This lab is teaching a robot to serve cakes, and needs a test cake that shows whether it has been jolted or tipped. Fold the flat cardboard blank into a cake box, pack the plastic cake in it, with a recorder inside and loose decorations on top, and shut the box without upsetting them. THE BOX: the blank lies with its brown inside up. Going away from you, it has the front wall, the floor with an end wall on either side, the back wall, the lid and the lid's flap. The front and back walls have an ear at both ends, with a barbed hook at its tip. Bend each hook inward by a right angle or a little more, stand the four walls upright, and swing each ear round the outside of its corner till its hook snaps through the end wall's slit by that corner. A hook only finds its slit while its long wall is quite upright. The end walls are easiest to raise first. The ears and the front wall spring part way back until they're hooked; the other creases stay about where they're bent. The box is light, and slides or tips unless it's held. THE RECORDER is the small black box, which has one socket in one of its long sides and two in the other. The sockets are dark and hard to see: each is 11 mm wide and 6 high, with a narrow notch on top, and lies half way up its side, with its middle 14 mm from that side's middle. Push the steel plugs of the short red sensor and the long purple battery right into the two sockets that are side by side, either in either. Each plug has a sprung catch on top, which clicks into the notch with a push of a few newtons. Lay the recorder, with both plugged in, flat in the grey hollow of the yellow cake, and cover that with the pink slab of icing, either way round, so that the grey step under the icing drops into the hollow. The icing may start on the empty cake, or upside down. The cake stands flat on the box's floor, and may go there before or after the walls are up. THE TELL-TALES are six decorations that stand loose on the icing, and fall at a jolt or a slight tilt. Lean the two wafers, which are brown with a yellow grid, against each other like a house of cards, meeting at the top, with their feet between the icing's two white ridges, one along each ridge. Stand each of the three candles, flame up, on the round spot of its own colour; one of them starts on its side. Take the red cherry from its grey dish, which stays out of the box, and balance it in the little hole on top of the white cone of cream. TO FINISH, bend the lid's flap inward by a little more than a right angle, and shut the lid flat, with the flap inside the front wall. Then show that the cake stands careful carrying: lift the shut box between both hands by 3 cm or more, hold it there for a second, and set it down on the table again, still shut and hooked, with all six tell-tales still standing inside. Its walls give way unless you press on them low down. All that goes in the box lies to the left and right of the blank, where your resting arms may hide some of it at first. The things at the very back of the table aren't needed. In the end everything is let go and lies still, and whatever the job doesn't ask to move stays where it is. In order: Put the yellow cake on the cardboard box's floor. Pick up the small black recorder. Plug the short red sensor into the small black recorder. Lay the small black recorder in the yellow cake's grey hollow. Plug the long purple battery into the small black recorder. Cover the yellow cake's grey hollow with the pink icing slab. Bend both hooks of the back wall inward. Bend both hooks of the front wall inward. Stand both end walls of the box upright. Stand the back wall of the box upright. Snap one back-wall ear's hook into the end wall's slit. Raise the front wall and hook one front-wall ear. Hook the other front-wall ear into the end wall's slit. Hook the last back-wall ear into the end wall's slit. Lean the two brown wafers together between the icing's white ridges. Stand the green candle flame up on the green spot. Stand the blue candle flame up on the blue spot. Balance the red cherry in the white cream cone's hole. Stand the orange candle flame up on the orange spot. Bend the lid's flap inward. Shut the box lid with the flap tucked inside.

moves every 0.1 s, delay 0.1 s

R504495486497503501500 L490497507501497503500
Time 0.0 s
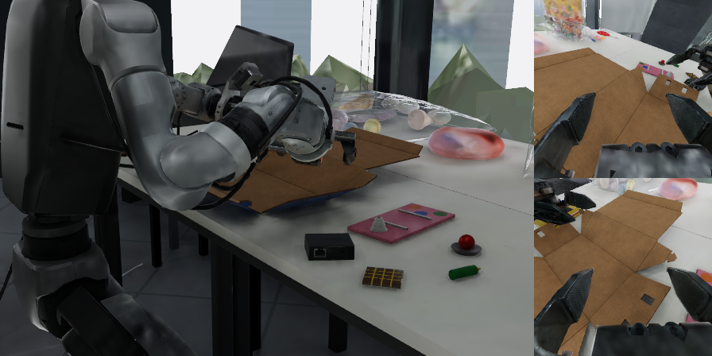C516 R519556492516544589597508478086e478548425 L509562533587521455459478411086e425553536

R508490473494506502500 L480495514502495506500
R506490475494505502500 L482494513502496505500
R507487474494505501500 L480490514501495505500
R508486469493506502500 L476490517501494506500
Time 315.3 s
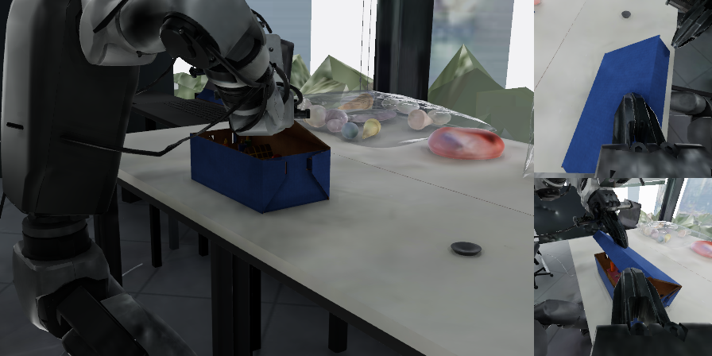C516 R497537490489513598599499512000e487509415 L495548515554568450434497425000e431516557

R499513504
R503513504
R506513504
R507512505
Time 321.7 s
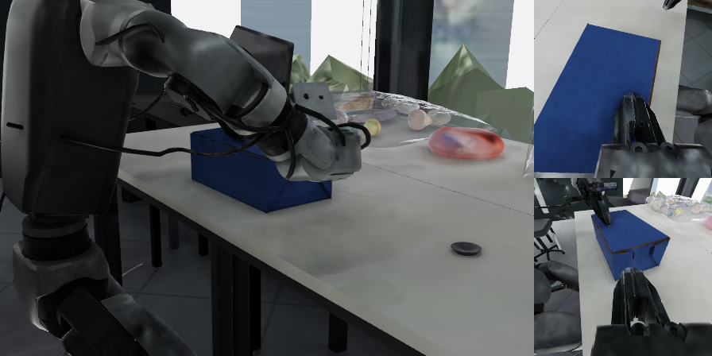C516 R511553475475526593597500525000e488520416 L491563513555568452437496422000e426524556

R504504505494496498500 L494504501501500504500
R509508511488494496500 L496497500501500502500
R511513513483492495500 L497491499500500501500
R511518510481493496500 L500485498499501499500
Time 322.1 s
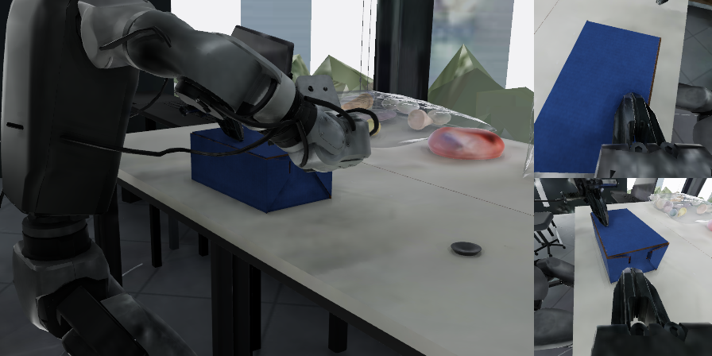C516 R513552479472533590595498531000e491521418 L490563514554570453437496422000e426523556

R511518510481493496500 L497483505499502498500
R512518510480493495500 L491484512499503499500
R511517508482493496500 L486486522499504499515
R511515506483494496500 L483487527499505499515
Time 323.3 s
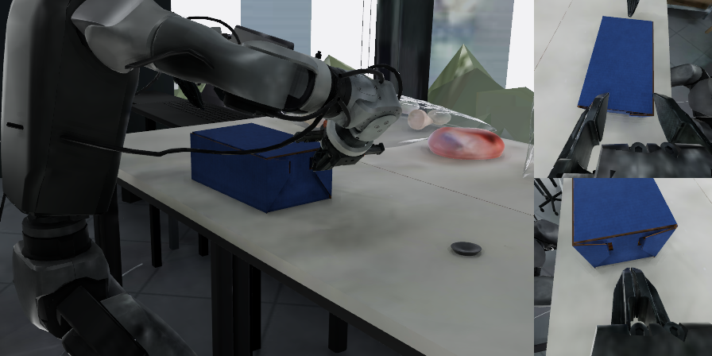C516 R519559488464563569589502545000e499523429 L479554538549566443426497433053e410514556

R502500499 L492520524500505500516
R502500499 L492522524500504500509
R502500499 L493516516
R502499499 L494515512501502501500
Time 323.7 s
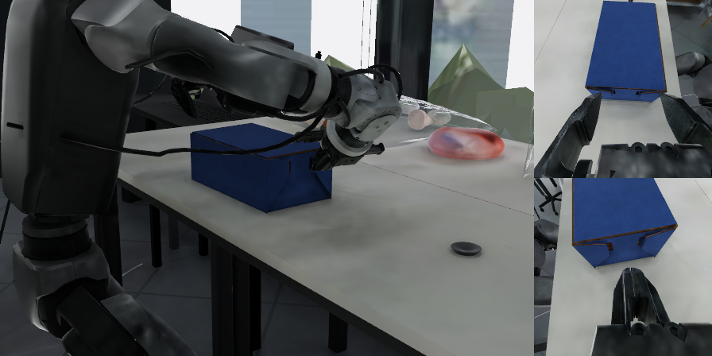C516 R519559488464563569589502545000e499523429 L477559545547565440422498437069e412518557

R502499499 L494516508500502502500
L495516507500502501500
L495515507500502501500
L496513506
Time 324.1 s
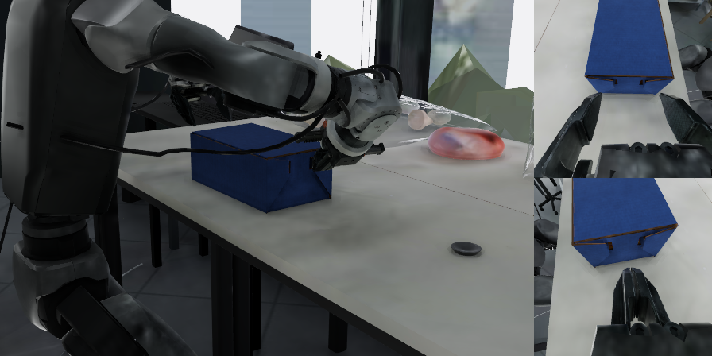C516 R519559488464563569589502545000e499523429 L477563548545564438420498440069e413521557

L496512506
L495511505500501502500
L495511504
L496510503
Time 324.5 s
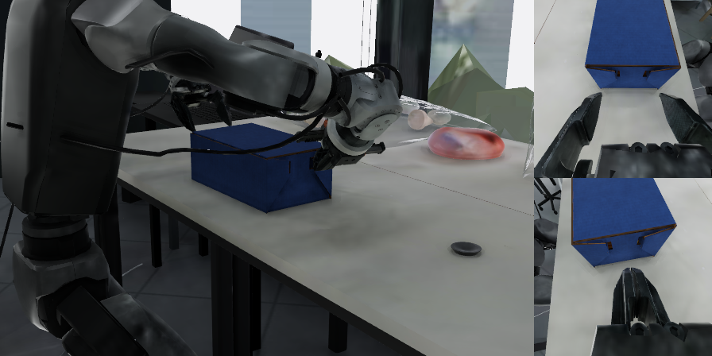C516 R519559488464564569589502545000e499523429 L476566550545565438420498441069e415523556

L497507502
L497505501
L497504500
L497504500
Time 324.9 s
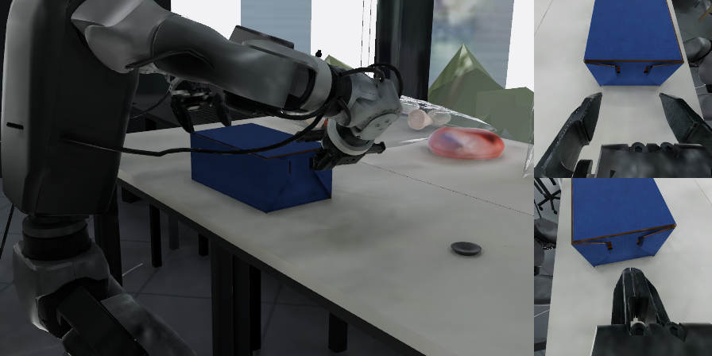C516 R519559488464564569589502545000e499523429 L476568551544565438419498441069e416524556

L497504500
L497504499
L497504499
L497504499
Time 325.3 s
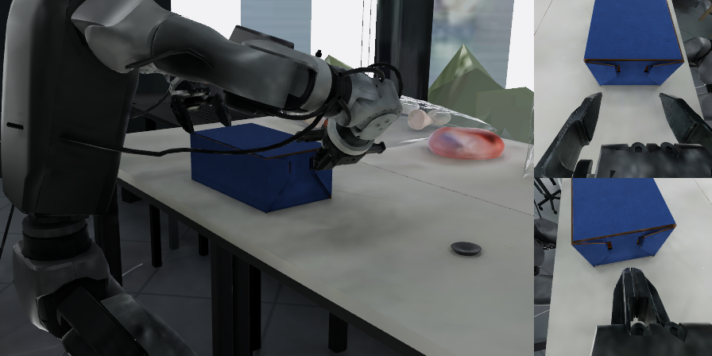C516 R519559488464564569589502545000e499523429 L476568551544565438419498441069e416524556

L497504499
L497504499
L497503499
L497504499
L497504499
L497504499
L497504499
L497503499
L498503499
L498502500
L499501500
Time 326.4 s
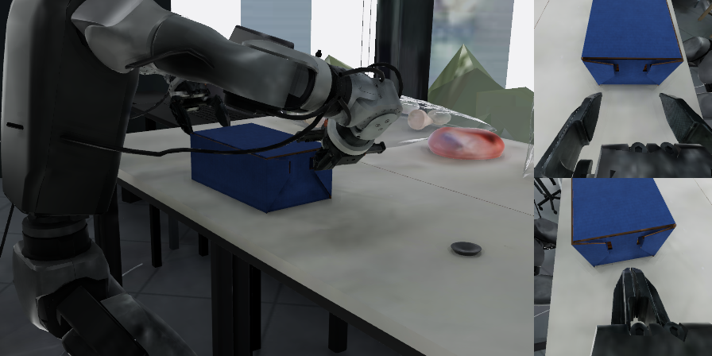C516 R519559488465564569589502545000e499523429 L475568551544565438419497441069e416524556

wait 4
R497511504 L502512496
R495522508 L505523491499500500500
R493530511 L507530489
R492531510 L507529490
R494522506 L504520495
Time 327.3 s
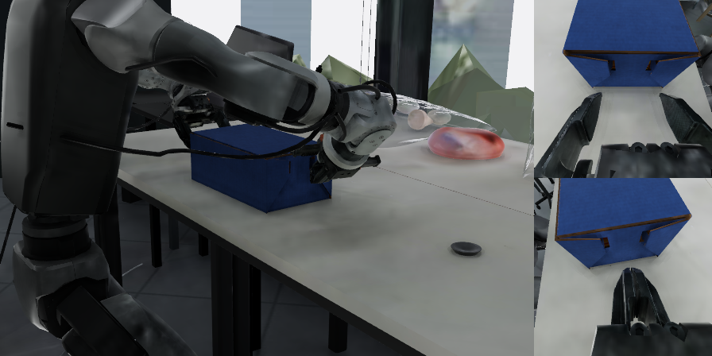C516 R518565491465564569589501545000e499526431 L477576547543564436419496442069e418528555

R495514506 L503512495
R493509507 L504508494
R491508509 L505506491
R490506509 L506505490
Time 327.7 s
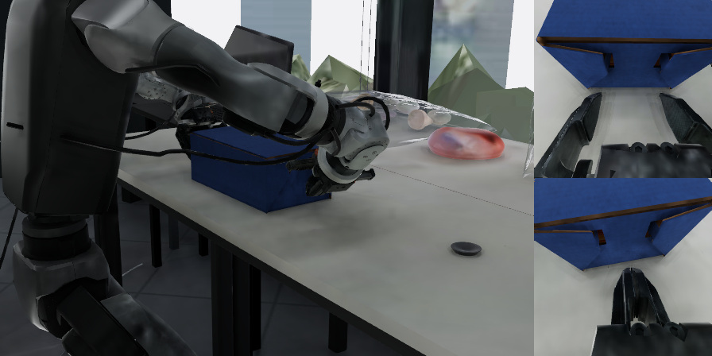C516 R517570493466564569590501544000e499529432 L479580545544564437419497441069e419531554

R491504508 L504503492
R492502506 L503501494
R493502505 L503500496
R494501505 L503500497
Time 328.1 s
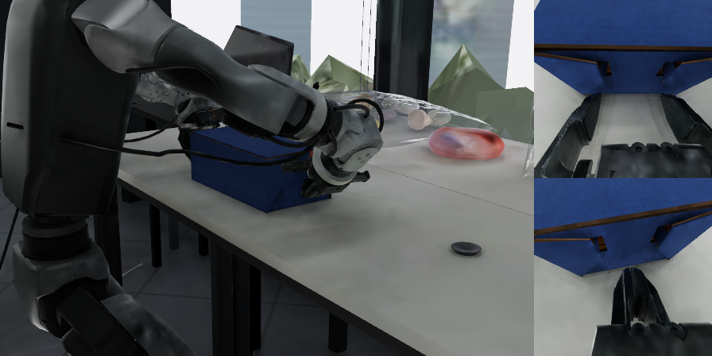C516 R515571495466564569590501544000e499530433 L480581543543565437419497441069e420531554

R494501505 L503499497
R494501505 L503499496
R492499506501498501500 L503498494499502499500
R491498507502497502500 L504496493498502498500
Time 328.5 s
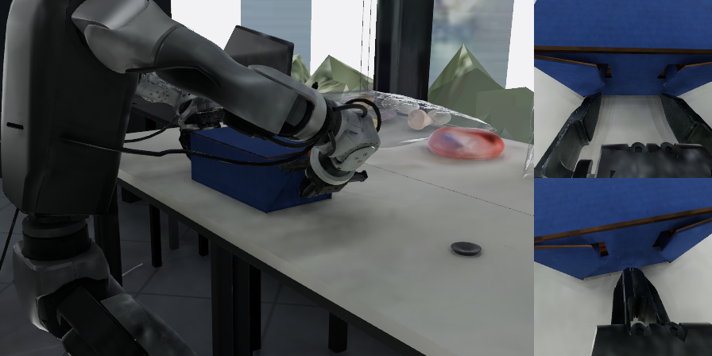C516 R515571496466564569590501544000e499530433 L480582542543565437419496441069e420531554

R490497508503497502500 L505495492498502497500
R489496509504496502500 L506494491497503497500
R488494511505496503500 L507493489497503496500
R486493513506495503500 L508492487496504495500
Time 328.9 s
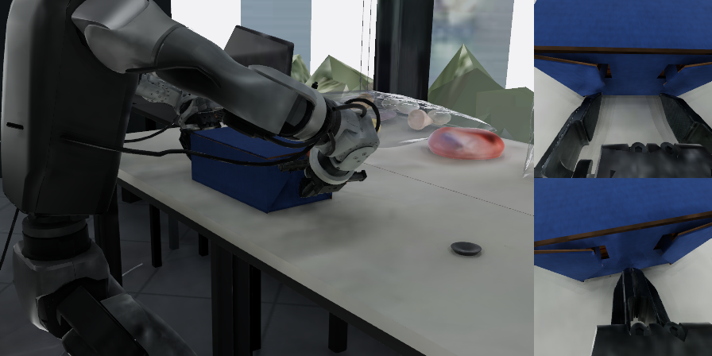C516 R514571496466564568590501544000e499530433 L481582542543565437419496441069e420531554

R487493512506495503500 L508492487496503495500
R487494512505495503500 L507492487496503495500
R487494512505496503500 L507492487496503495500
R487493512505496503500 L507492487496504496500
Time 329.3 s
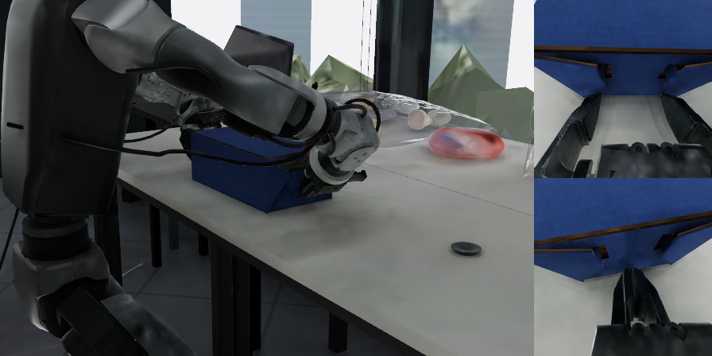C516 R514571496465564568590501544000e499530433 L481582542543565437419496441069e420532554

R487493512505496503500 L507492487496504496500
R487493512505495503500 L507492487496503495500
R487493512505495503500 L507492488497503495500
R487494512505495503500 L508492487497503495500
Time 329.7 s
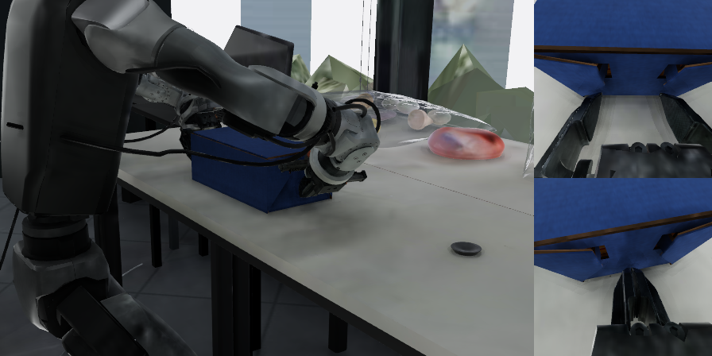C516 R514571496465564568590502544000e499530433 L481582542543565437419496441069e420532554

R487493512506495502500 L508491487496504495500
R488492513506496502500 L508491487496504495500
R487491514507495502500 L508490488496504495500
R487491514507495502500 L509489488496503494500
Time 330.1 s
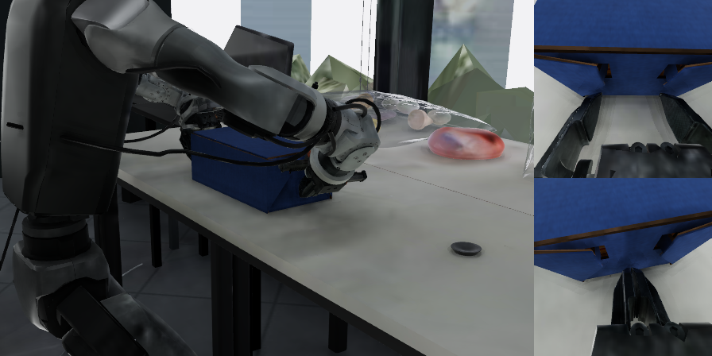C516 R514571496465564568590502544000e499530433 L481582542543565437419496441069e420532554

R487490514507495502500 L509489487496503494500
R487489514507495502500 L509488487496503494500
R487488515507495502500 L509486487496504494500
R487486515507495502500 L509485487496504494500
R487485514507495502500 L510483487496503494500
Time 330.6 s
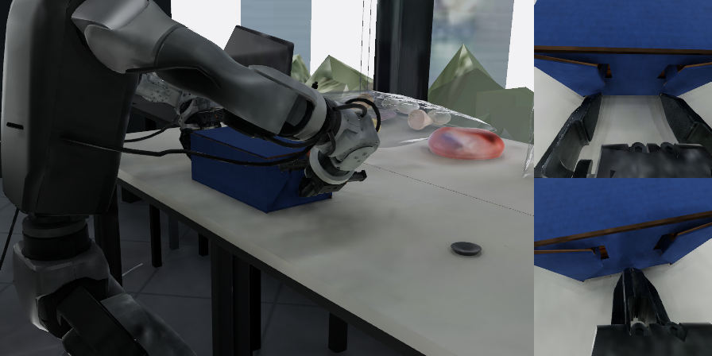C516 R514571496465564568590502544000e499530433 L481581542543565437419496441069e420531554

R488483514507495502500 L510482487496503493500
R488480515507495502500 L511479487496504493500
R488478515507495502500 L511477487496504493500
R487476515507495502500 L510475487496504494500
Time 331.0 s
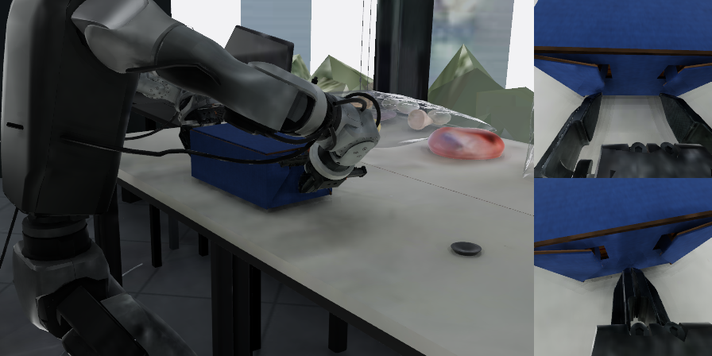C516 R514569496465564568590502544000e500528432 L481579542543565437419496441070e419530555

R487476514507495502500 L510474487496504494500
R487475514507495502500 L510474486496504494500
R487475514507495503500 L510474486496503493500
R486476514507494503500 L509474486496503493500
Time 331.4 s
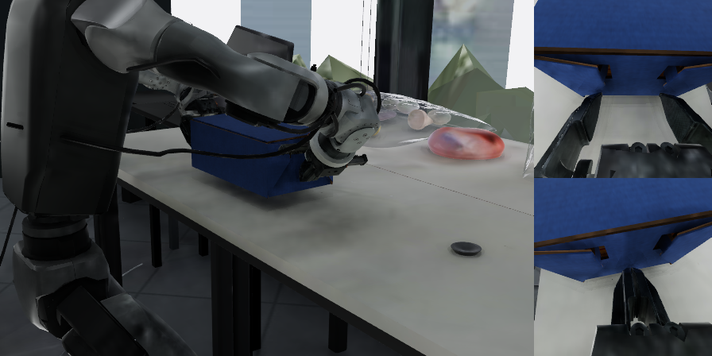C516 R514565496466564568590502543000e500526431 L481575542543565437419496441070e419528555

R487477514507494502500 L510474486496504493500
R487480513507494502500 L510477487496504493500
R486481513507494502500 L510479487496504493500
R485483514507494503500 L509482487496504494500
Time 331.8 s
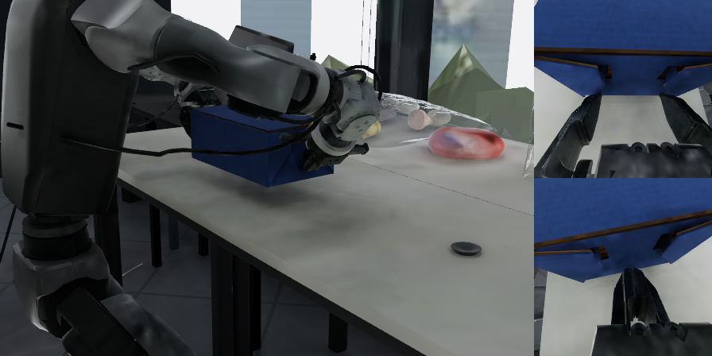C516 R515561496466564569590502543000e500524431 L481571542543565437420496441070e417525556

R486484514507494502500 L510482487496504494500
R486486514507494502500 L510483487496504493500
R486486513507494502500 L510484487496504493500
R486487514507494502500 L510485487496504493500
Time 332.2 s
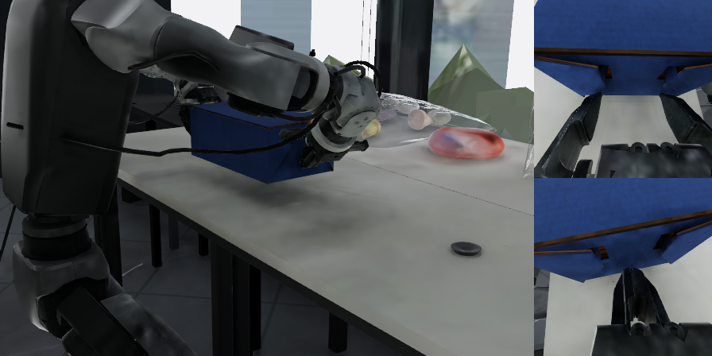C516 R515560496466564569590502543000e500523430 L481570542543565437420495441070e417525556

R486487514507494502500 L510486487496504493500
R486488514507494502500 L510486487496504493500
R486488514508494502500 L510486487496504493500
R486488514508494502500 L510486487496504493500
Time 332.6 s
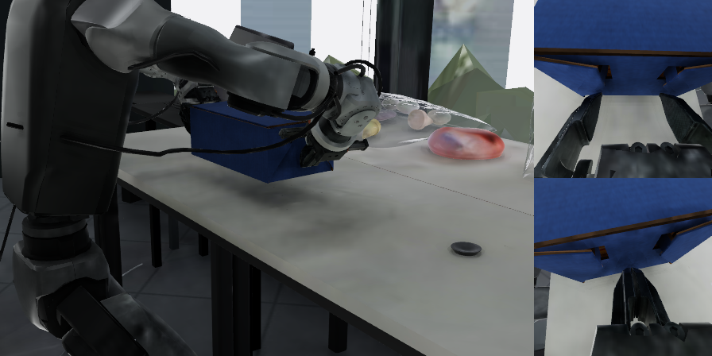C516 R515560496466564569590502543000e500523430 L481570542543565437420495441070e417525556

R486488514508494502500 L510486487496504493500
R486488514507494502500 L510486487496504493500
R486488513507494502500 L510486487496504493500
R486488513507494502500 L510486487496504493500
R486488514508494502500 L510486487496504493500
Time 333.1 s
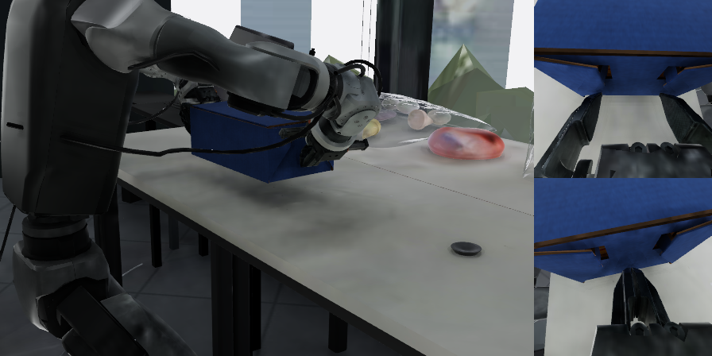C516 R515560496466564569590502543000e500523430 L481570542543565437420495441070e417525556

R486488514507494502500 L510486487496504493500
R486488514507494502500 L510486487496504493500
R486488514507494502500 L510486487496504493500
R486488513508494502500 L510486487496504493500
